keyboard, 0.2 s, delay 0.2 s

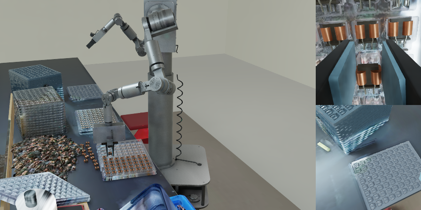R -479 481 2571, -72 69 6, 5 -3 100, 82. L -233 829 1590, 1 100 -1, -98 0 -19, 18. Base. Camera 885, 0 34 94, 100 0 0

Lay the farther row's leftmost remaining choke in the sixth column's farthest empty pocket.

L> a1 f4 w2 x4
